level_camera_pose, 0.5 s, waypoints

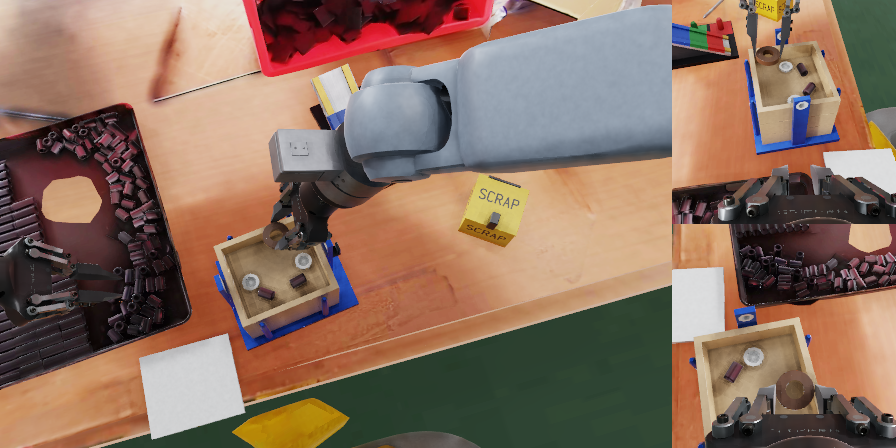R -76 699 251, -44 90 -2, -17 -6 98, 35. L -268 666 170, 63 77 14, 22 -1 -97, 21. Camera 837, 0 94 35, 100 0 0
R481675313456590498483494598035 L433666293563577514522499403021

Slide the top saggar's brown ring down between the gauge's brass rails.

R498673361445582515476467591000 L433666293563577514523499403022
